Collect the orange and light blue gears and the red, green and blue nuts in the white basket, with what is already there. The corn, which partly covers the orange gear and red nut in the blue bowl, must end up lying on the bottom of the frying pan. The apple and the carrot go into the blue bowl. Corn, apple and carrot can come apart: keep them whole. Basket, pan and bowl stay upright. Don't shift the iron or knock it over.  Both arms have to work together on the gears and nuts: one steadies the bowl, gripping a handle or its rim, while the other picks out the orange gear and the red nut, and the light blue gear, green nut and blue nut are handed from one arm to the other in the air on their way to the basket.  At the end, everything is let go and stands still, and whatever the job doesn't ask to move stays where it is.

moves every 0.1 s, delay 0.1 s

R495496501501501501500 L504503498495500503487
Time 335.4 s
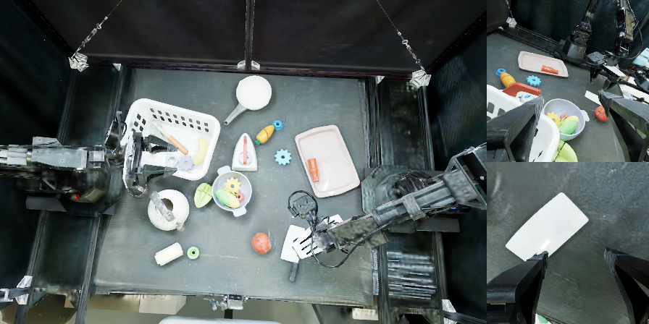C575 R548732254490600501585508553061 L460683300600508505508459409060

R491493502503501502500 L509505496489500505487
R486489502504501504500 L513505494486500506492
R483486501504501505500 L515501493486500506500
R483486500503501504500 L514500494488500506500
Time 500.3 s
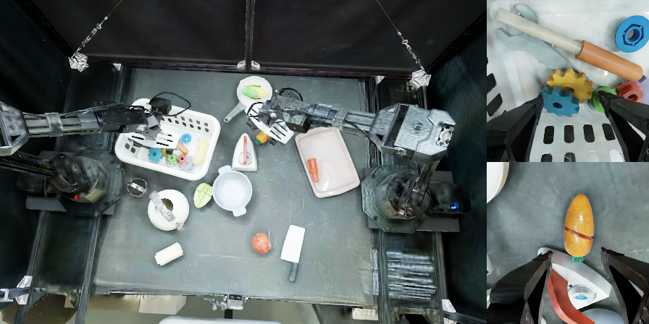C575 R515730333493600505577509437051 L435732320500600500597500476060

R509511503499502498500 L498502499
R509510503499502498500 L498502499
R508510503499502497500 L498502499
R508510502499502497500 L498502499
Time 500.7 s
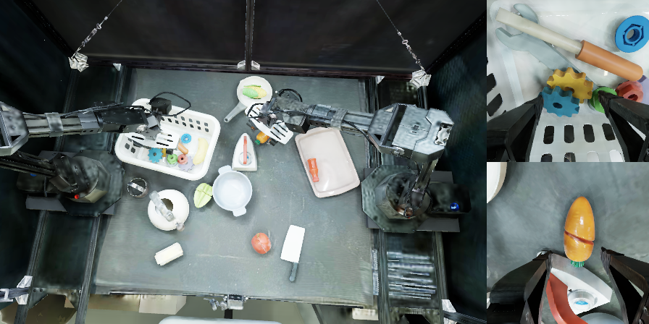C575 R515732333493600506577509437051 L435732320500600500597500476060

R508510502499502498500 L498502499
R507509502499503498500 L498502500
R508511502499503498500 L498502500
R508511502499502498500 L498502499
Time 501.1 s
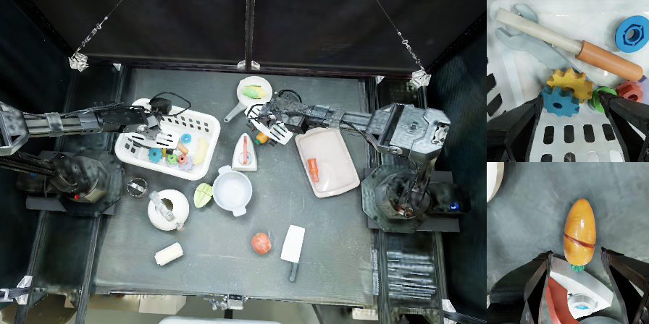C575 R515734333493600506577509437051 L435732320500600500597500476060

R508511502499502498500
R508510502498503497500
R508510502498503497500 L498501500
R508509503499502498500 L498501500
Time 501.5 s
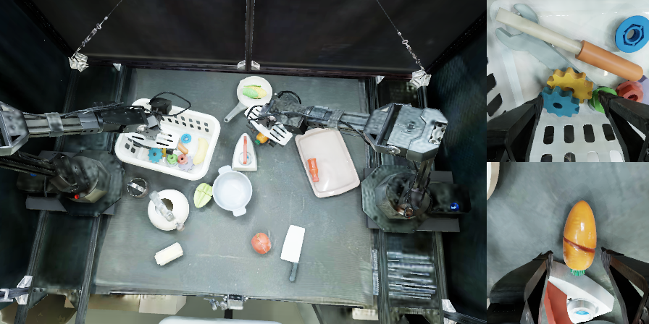C575 R515736333493600505577509437051 L435732320500600500597500476060

R506506503 L499502499
R507505503499503498494 L498502499
R509505502499503498494
R508505503499503498488 L498502499
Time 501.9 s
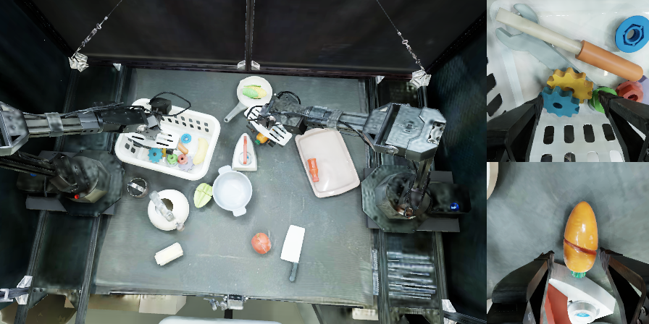C575 R515736333493600505577509437047 L435732320500600500597500476060

R509505502499502498488 L499501500
R508505502499502498488
R508505502499502498488 L498502499
R508505503499503498488 L499502500
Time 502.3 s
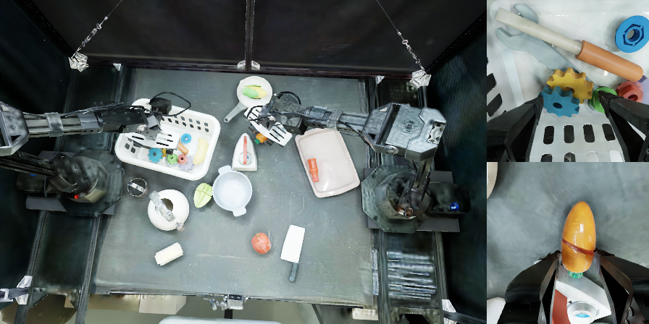C575 R515736333493600505577509437033 L435732320500600500597500476060

R508504502499503498494 L498502499
R508504502499502498494 L498502499
R508504502499502498494 L498502499
R508504503499503498504 L499501500
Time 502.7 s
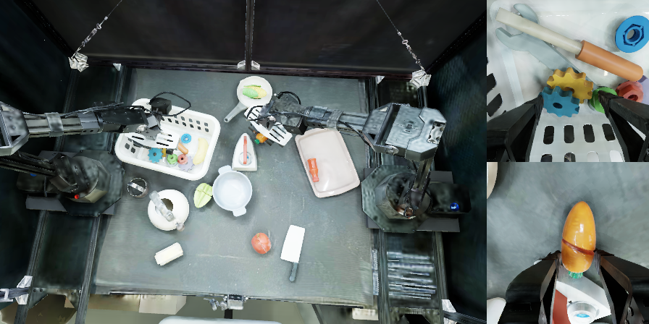C575 R515736333493600505577509437033 L435732320500600500597500476060

R508505502499502498500 L498502499
R508504502499502498500 L498502499
R509505502499503497500
R508505502499503498500
R508505502499502498500 L498502499
R508504503499502498500 L498502500
R508504503499503498500 L498502499
R508505503499503498500 L499501500
R508505502499502497500 L498502499
R508504502499502498500 L498502499
R508504503499503498500
R508504503499503498500
R508504502499502498500
R508505502499502498500
R508504502499503498500
R508504502499503498500
R508505503499503498500
R507504502499502498500
R508504503499502498500
R508504503499503498500 L498502499
R509505502499503497500 L499501500
R508505503499503498500
R508504503499502498500 L498502499
R508489503499502498500 L499488500
R508476502499503498500 L499475500
R506458503499503499500 L501454500
R502445503 L505439502
R498447495 L505435502
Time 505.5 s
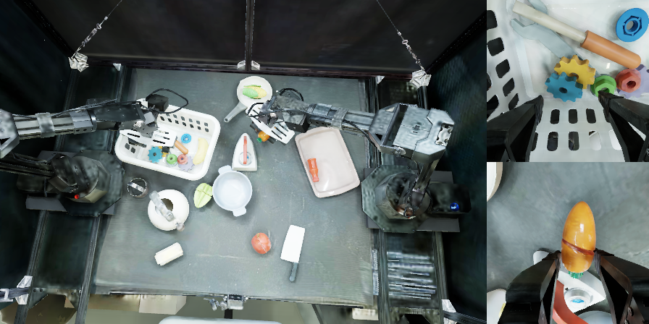C575 R516728332495600504577506437033 L433723320497600499597503476060

R495453487500501500500 L505436502
R495467484 L505452501
R495478484500499500500 L504466501
R496485488 L505474501
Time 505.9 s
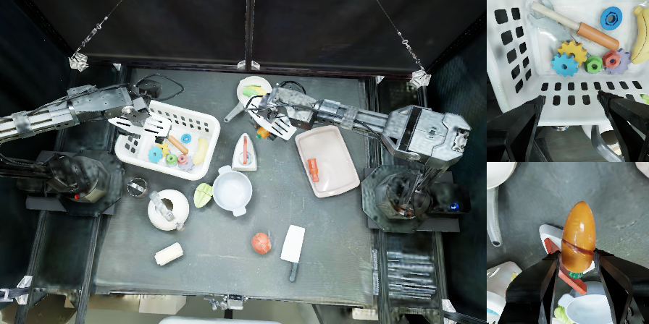C575 R514715329495600504578506438033 L433706320497600499597503476060

R497488491500500500500 L505477501
R496488489 L504483501
R495488487500500500500 L505489501
R495488486 L505492501
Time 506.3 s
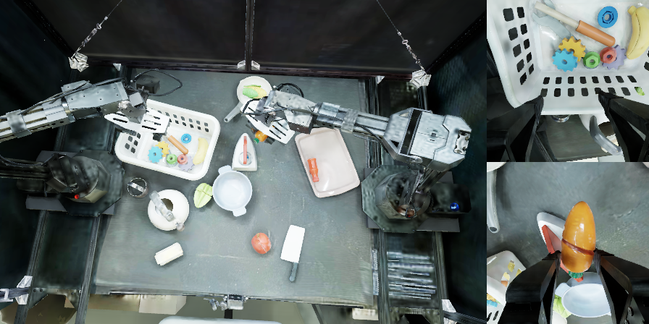C575 R513712325495600504579506439033 L433701320497600499597503476060

R495489486500500500500 L505493501
R495489486500499500500 L505493501
R495489486 L505493501
R495490487 L505493501
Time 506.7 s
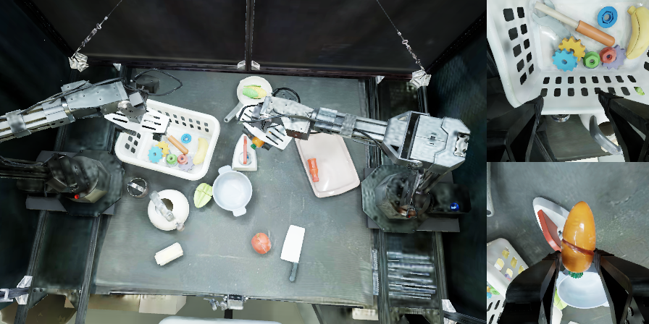C575 R510710320496600503580505441033 L433701320497600499597503476060

R495493487499500500500 L505493501
R495496486 L505493501
R495498485499500499500 L505493501
R494500484 L505493501
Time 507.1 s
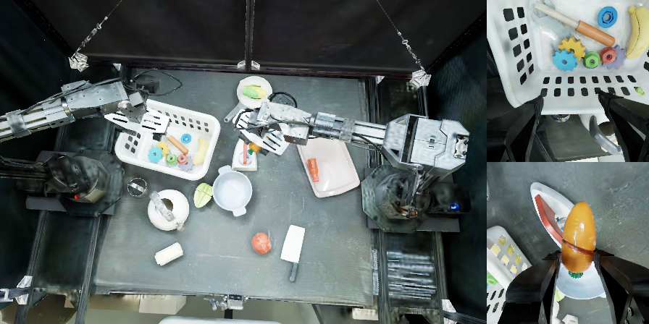C575 R508708315495600503581505442033 L433701320497600499597503476060

R495502484500500499500 L505493501
R495504484499500499500 L505493501
R495504485499499498500 L505493501
R494504485 L505493501
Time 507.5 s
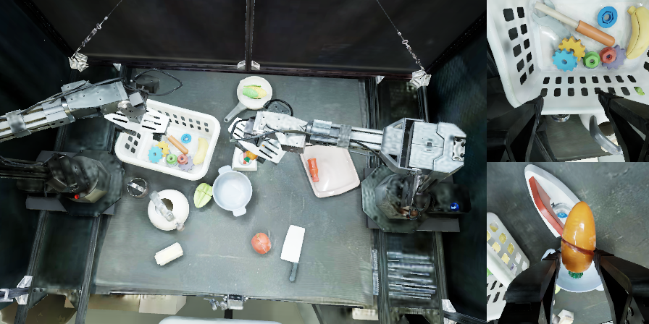C575 R506708310495600502583505444033 L433701320497600499597503476060

R497503490 L505493501
R497504489 L505493501
R496504488500500498500 L505493501
R495505485 L505493501
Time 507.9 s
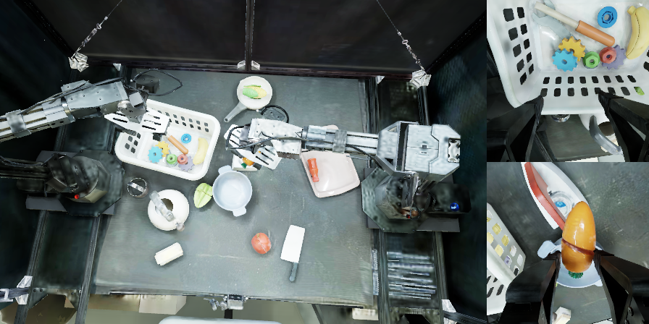C575 R503709305496600502584504445033 L433701320497600499597503476060

R495506484500499498500 L505493501
R495505485 L505493501
R495505486 L505493501
R495505486499500499500 L504494501
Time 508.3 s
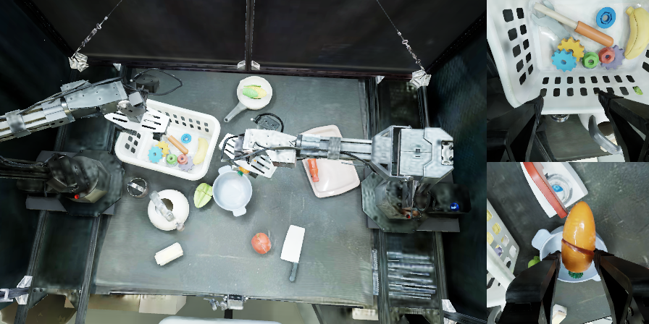C575 R501710300497600501585504447033 L433700320497600499597502476060

R496505486 L503495501
R498504490 L503496501
R497504490500501498500 L503496501
R496505488 L503496501
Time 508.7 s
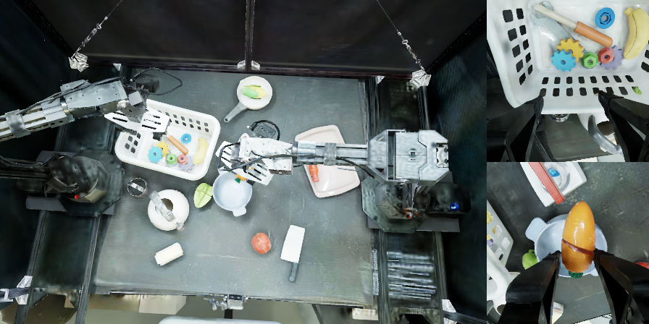C575 R499711296497600501586503449033 L434700320498600499597502476060

R495506486500500498500 L503496500
R495505485 L502496500
R496506485500500498500 L502496500
R495506485 L502496500
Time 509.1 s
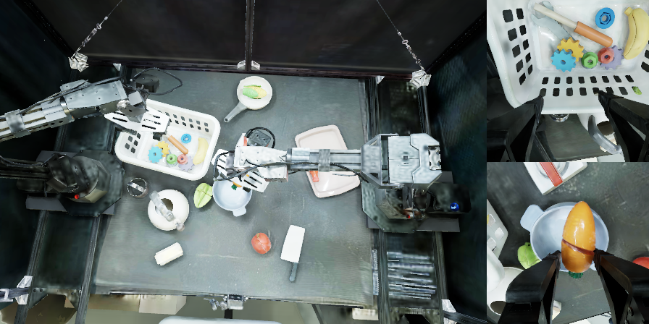C575 R497713291498600501587502450033 L434700320498600499597502476060

R495506486500500498500 L503496501
R496505487 L503496501
R498509491 L503496501
R500514495 L503496501
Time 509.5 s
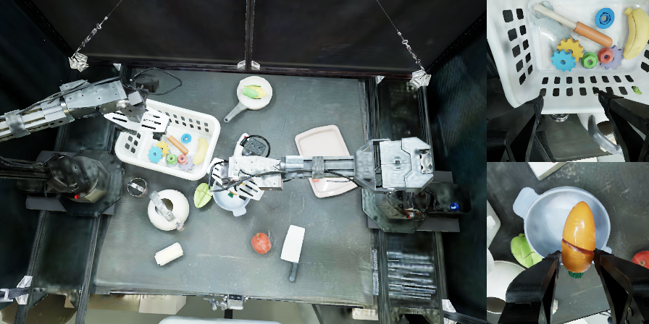C575 R494715286498600500587501451033 L434700320498600499597502476060

R501517499 L503496501
R503520500500503498500 L503497500
R504521500500503497500 L503496500
R505522500500503497500 L503496500
